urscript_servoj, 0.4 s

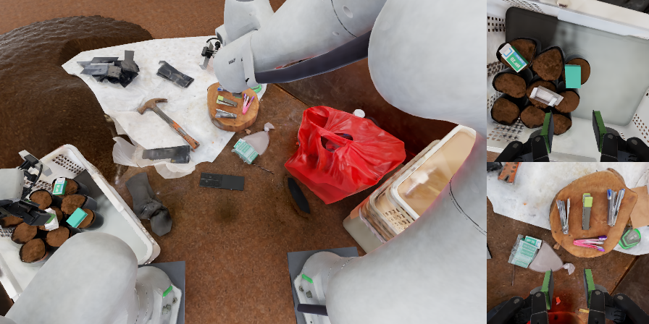R joints 4 27 14 -118 -18 150 -42, 593 -42 254, 13 1 -99, 96 -26 13, 41. L joints 61 -6 -12 -166 -2 161 86, 224 500 243, 0 0 -100, -57 -82 0, 52. Camera 69 15 883, 38 -7 -92, -8 -100 5
servoj([0.0725, 0.4687, 0.2528, -2.0531, -0.3166, 2.6138, -0.7348]) # right
rq_move(136) # right
servoj([1.0582, -0.1043, -0.2131, -2.9059, -0.0318, 2.8014, 1.4971]) # left
rq_move(105) # left

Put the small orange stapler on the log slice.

servoj([0.0725, 0.4714, 0.2547, -2.0540, -0.3167, 2.6221, -0.7333]) # right
rq_move(138) # right
rq_move(104) # left
